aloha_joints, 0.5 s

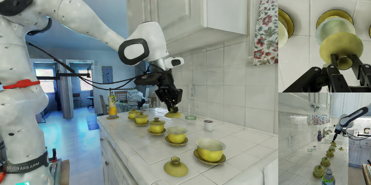R joints -15 -7 -8 -133 12 142 -35, 531 -196 155, 32 1 -95, -6 100 -1, 28. Camera 149 -623 280, 47 88 -9, 88 -47 -5
[-0.253, -0.124, -0.139, -2.315, 0.210, 2.482, -0.605, 0.32]

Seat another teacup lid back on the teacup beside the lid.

[-0.247, -0.016, -0.133, -2.285, 0.214, 2.529, -0.574, 0.00]
